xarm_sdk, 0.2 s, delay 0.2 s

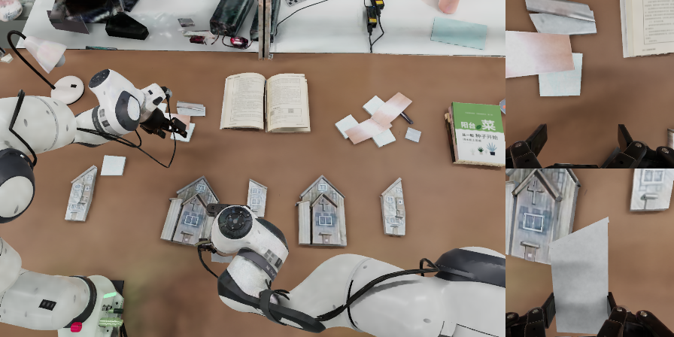R 151 115 118, -1 17 -99, 4 -98 -17, 62. L 539 307 98, 1 -37 -93, -13 -92 36, 87. Camera 1 4 1129, 38 2 -93, 3 -100 -1
right.set_servo_cartesian([150.8, 114.7, 118.1, -170.2, 0.0, 2.3])
right.set_gripper_position(607)
left.set_servo_cartesian([539.1, 306.8, 97.9, 158.7, -3.3, -6.7])
left.set_gripper_position(848)

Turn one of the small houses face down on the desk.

right.set_servo_cartesian([115.8, 92.7, 89.0, -176.2, -0.3, 2.1])
right.set_gripper_position(218)
left.set_servo_cartesian([574.1, 313.2, 71.6, 176.1, -0.5, -8.5])
left.set_gripper_position(849)
